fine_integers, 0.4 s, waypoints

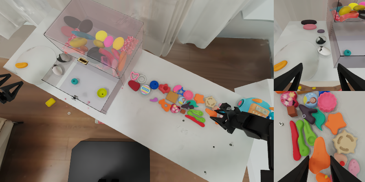R 383 -571 59, 31 37 -88, 77 -64 0, 38. L 506 333 165, 78 -42 -45, -47 -88 0, 66. Camera 339 -188 686, 24 0 -97, 2 -100 1
38312,-57053,5902,-25803,-12198,-6655,3777,50601,33326,16546,24050,-6038,14709,6599

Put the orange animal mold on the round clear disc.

38459,-45410,9208,-24130,-14285,-6585,3193,47392,23532,17197,21755,-8745,13802,4719
